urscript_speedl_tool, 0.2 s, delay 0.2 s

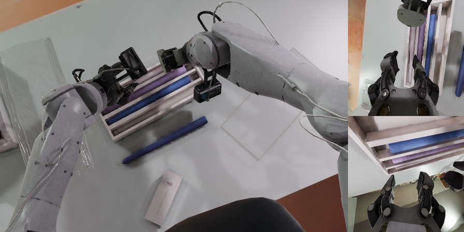R -4 1226 413, -42 89 19, -84 -30 -46, 61. L -114 1207 353, 43 74 52, 55 25 -80, 36. Camera 1288, 0 98 21, 100 0 0

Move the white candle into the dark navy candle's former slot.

speedl(in_tool([0.000, 0.000, 0.000, 0.00, 0.00, 0.00]), a=5) # right
rq_move(128) # right
speedl(in_tool([-0.018, 0.008, 0.019, 0.05, 0.03, 0.03]), a=5) # left
rq_move(178) # left
